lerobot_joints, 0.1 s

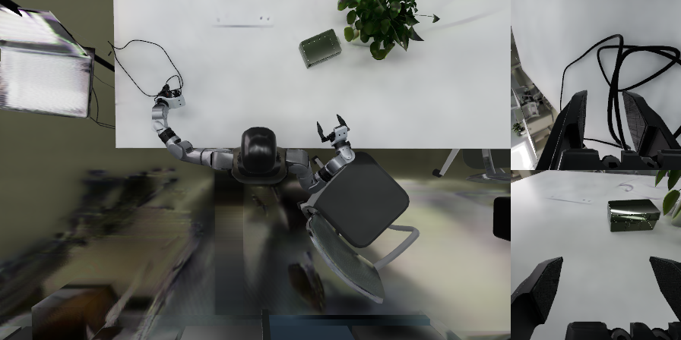R joints 23 -20 -69 -36 30 42 73, 164 -285 166, 89 35 -29, 35 -94 -3, 82. L joints -18 65 14 45 33 -39 -39, 314 399 73, 74 -2 -67, -67 -6 -74, 33. Camera -4 17 1333, -3 0 -100, 0 -100 0
{"right_j1.pos": 23.1, "right_j2.pos": -19.8, "right_j3.pos": -68.6, "right_j4.pos": -36.1, "right_j5.pos": 29.9, "right_j6.pos": 42.5, "right_j7.pos": 72.7, "right_grip.pos": 100, "left_j1.pos": -18.0, "left_j2.pos": 64.9, "left_j3.pos": 14.0, "left_j4.pos": 45.2, "left_j5.pos": 33.2, "left_j6.pos": -39.3, "left_j7.pos": -38.9, "left_grip.pos": 40}

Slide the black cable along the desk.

{"right_j1.pos": 23.1, "right_j2.pos": -19.8, "right_j3.pos": -68.6, "right_j4.pos": -36.1, "right_j5.pos": 29.9, "right_j6.pos": 42.5, "right_j7.pos": 72.7, "right_grip.pos": 100, "left_j1.pos": -20.1, "left_j2.pos": 64.3, "left_j3.pos": 12.2, "left_j4.pos": 47.5, "left_j5.pos": 35.2, "left_j6.pos": -40.3, "left_j7.pos": -37.4, "left_grip.pos": 40}
